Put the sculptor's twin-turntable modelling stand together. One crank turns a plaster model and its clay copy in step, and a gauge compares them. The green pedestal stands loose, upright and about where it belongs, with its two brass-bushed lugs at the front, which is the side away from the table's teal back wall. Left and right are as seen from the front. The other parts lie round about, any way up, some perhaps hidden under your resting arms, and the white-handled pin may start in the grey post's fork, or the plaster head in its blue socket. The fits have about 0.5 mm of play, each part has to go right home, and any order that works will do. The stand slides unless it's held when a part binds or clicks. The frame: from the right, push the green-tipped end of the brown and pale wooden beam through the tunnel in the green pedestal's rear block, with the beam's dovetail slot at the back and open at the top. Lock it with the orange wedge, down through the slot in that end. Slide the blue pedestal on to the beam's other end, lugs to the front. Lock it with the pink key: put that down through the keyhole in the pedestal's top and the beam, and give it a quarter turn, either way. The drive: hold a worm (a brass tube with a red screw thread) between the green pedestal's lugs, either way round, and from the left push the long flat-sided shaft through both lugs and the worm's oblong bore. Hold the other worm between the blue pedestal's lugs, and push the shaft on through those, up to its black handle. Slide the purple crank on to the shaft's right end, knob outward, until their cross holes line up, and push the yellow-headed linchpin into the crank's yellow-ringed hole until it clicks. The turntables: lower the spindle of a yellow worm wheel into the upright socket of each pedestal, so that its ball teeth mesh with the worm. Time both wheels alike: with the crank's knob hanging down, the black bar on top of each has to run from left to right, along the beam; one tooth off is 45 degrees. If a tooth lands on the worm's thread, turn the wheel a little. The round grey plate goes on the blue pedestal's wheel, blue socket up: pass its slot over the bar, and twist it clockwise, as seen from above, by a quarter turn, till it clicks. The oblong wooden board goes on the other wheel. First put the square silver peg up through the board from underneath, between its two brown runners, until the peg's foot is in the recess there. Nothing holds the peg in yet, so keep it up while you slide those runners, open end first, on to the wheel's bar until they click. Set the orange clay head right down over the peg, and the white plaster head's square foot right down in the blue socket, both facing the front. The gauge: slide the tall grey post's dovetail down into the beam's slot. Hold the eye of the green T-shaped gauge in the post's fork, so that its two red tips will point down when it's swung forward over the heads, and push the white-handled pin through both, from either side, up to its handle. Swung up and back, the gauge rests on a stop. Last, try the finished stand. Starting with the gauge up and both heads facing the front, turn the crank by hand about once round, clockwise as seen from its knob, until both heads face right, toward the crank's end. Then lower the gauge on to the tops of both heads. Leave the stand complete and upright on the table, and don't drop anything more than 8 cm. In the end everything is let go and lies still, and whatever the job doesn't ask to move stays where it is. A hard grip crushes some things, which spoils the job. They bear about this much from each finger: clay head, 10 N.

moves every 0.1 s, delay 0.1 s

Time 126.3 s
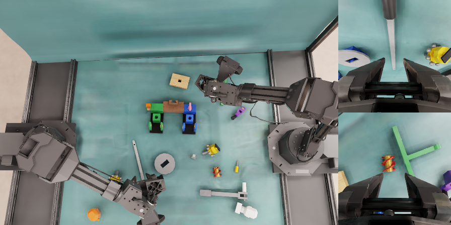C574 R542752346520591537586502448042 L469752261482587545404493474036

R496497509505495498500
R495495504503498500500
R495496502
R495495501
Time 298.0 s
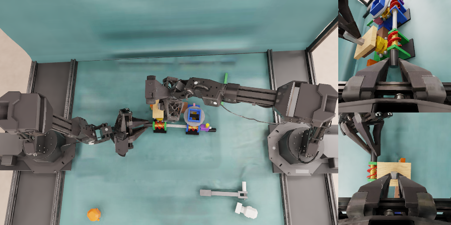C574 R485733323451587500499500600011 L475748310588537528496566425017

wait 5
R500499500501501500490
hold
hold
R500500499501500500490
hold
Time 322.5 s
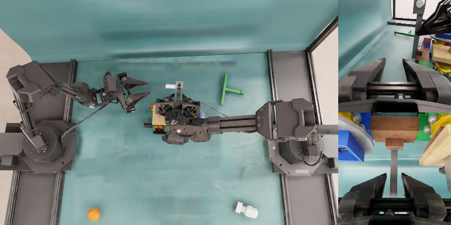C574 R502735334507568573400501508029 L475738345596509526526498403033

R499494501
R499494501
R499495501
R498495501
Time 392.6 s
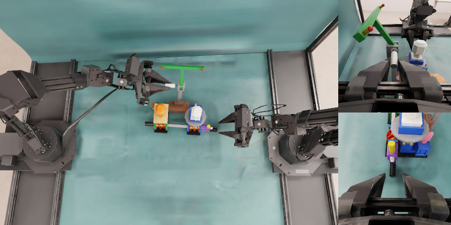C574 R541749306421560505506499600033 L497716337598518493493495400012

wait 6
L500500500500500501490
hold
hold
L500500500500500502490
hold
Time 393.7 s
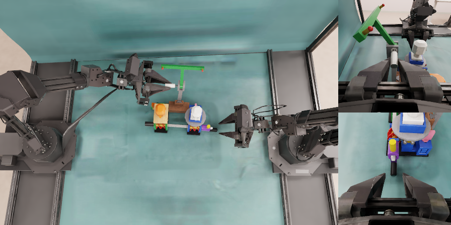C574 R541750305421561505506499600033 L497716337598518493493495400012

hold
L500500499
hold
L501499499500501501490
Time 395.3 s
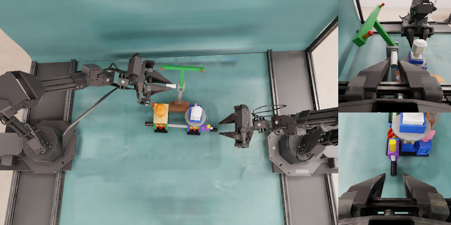C574 R541750305421561505506499600033 L498716337597521492493496400012

L502500501
L502500501
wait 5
L501501500
L502501500
L503500500
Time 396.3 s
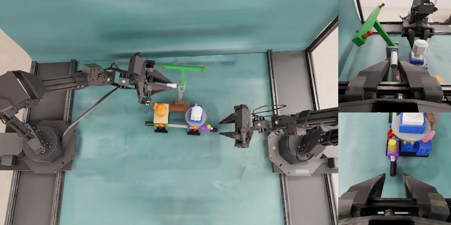C574 R541750305421561505506499600033 L498716337597521492493495400012

L504500499
L504500499
L504500500
L502500500
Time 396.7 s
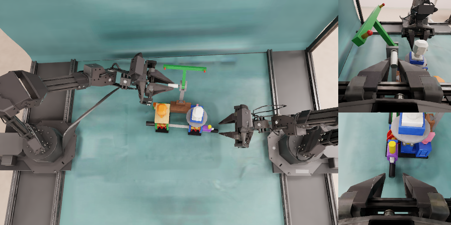C574 R541750305421561505506499600033 L499716337597521492493495400012

hold
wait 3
R497504498 L500500500500500500515
R495508496499501500500 L500500500500500500515
R495511495499502500500 L500500500500500500511
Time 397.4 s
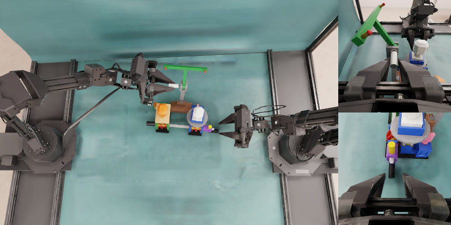C574 R541751305421561505506500600033 L500717336597521492492495400019

R494512497 L499498504
R494511499 L492498505
R494508501 L487498506
R493505502 L484498505
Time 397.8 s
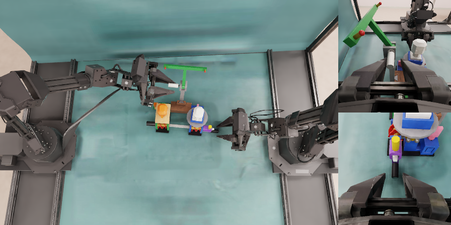C574 R539755304421561506508501600033 L500717336597522491491495400025

R494502501 L485496505
R496500501501500501492 L487496504
R497499500501500501492 L487496503
R498499500501500500495 L486495503
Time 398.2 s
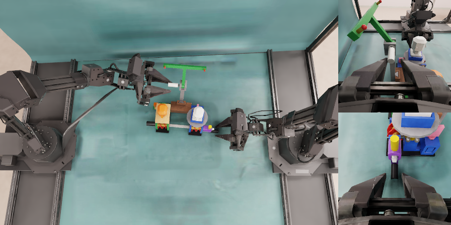C574 R538756304421561507509501600028 L497717336597522491491495400025

L486496504
L486496503
R498499501 L488496503
R498499501 L491496503
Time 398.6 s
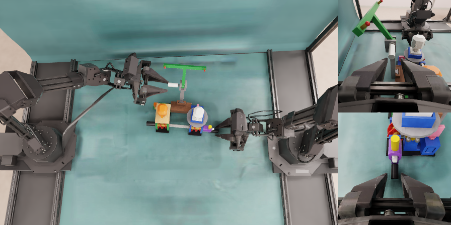C574 R538756304421561507509500600025 L494717337597522491491495400025

L494496502
R499499500500500500475 L495497502
R499500500500500500475 L495497502
R499499500500500501487 L496497502
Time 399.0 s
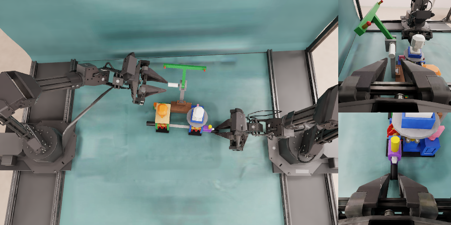C574 R538756304421561507509500600014 L493716337597522491492495400025

R500499500500500501487 L497499502
R500499500500500500487
hold
hold
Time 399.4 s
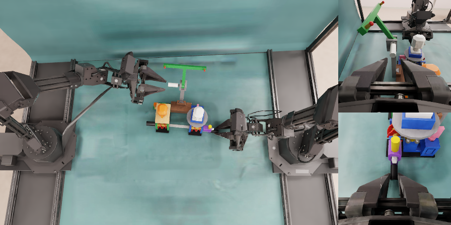C574 R538756304421561507509500600014 L492716338597521491492495400025

hold
hold
L500499500500500500475
L500499500500500500475
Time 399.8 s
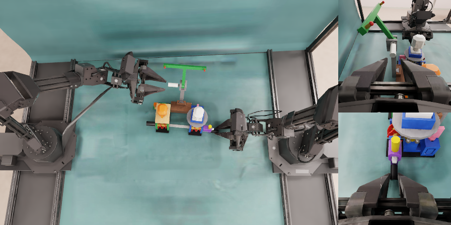C574 R538756304421561507509500600014 L492716338597521491492495400013

L500500500500500500488
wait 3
L502501501
L504501501
L505500500
L507500500
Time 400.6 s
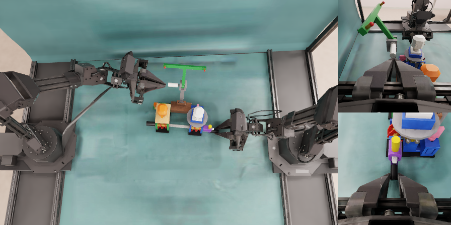C574 R538756304421561507509500600014 L492716338597521492493495400000

L508500500
L508501500
L509501498
L510501497
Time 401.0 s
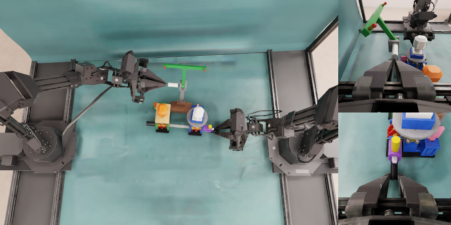C574 R538756304421561507509500600014 L493716339597521493494495400000

L510501496
L510502497
L510501497
L510501497
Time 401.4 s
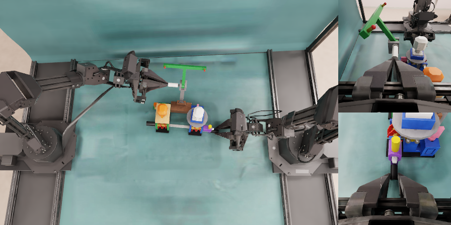C574 R538756304421561507509500600014 L494716339597521493494495400000

L508501497
L507501496
L506501496
L506501496
L506501497
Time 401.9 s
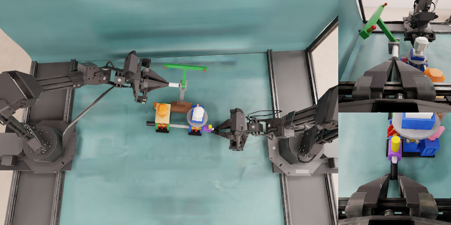C574 R538756304421561507509500600014 L495716339597521493494495400000

L505501497
L503500498
L501501499
L501501499
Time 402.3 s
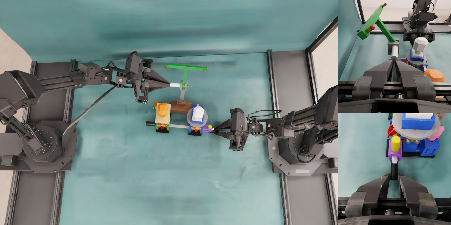C574 R538756304421561507509500600014 L496716338597521492493495400000

L501500498
L501500498
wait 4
L491499501502500500514
L481497501503501499510
R499500498 L477488499513505494507
R499500495 L476476500523507488500
R499498491 L476466498534510482518
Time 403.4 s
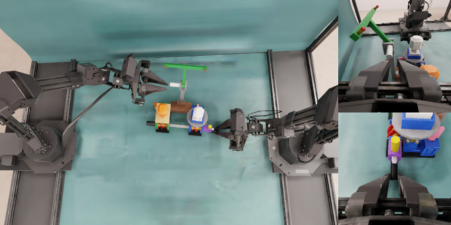C574 R538756304421561507509500600014 L492713336598516487486510402011

R498497488 L476459495540511478518
R499495488 L477460502543510474510
R499493489 L478465511544508473500
R500491491 L486481528533505478500
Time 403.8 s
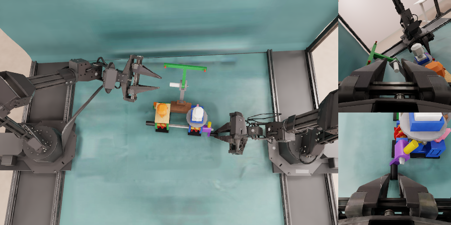C574 R537755300421561507509501600014 L487701334597498476482557420028

R500490492 L495497541522502485500
R501490494 L498506540513500491500
R500489495 L497507535509500493500
R501488498 L496504522505500496500
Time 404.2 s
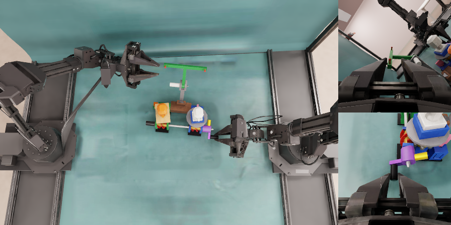C574 R537750297421561507509501600014 L487699345594486469492580441028

R501488499 L495502513
R500489501 L495500508
R499489502 L494499507
R499489505 L494499507
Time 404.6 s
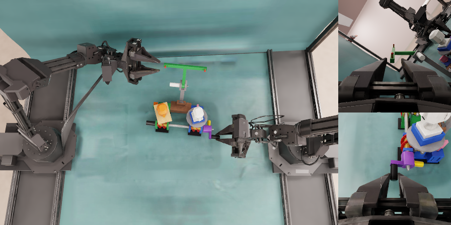C574 R537747296421561507509500600014 L487700347593485468493581442028

R499489507 L495499506
R499490509 L495499505
R499491510 L496499503
R499493511 L498500501
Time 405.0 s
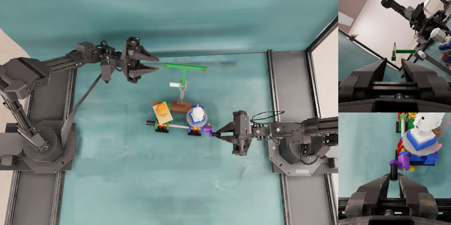C574 R538743298421561507509501600014 L486700348594485469494581442028

R499493512
R500496513
R499496514
R499499515
